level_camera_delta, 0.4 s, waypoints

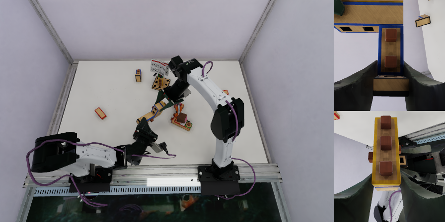R -18 717 421, -50 84 -20, 61 18 -77, 36. L -93 764 366, 34 12 93, -31 95 -1, 31. Camera 928, 2 88 48, 100 -2 0

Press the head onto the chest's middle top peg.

R501501500499501501464 L499501500500500501469
